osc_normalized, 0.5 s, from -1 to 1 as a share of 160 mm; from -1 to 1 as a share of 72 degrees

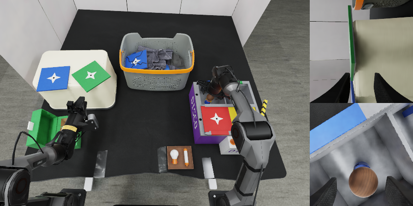R 471 -295 119, 20 -12 -97, -50 -87 1, 57. L 372 281 203, 99 -8 -12, -12 1 -99, 28. Camera -4 -7 857, 50 -2 -87, 1 -100 2

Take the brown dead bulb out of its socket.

[-0.003, -0.001, -0.046, 0.000, 0.000, 0.000, -0.17, 0.000, 0.000, 0.000, 0.000, 0.000, 0.000, 0.44]
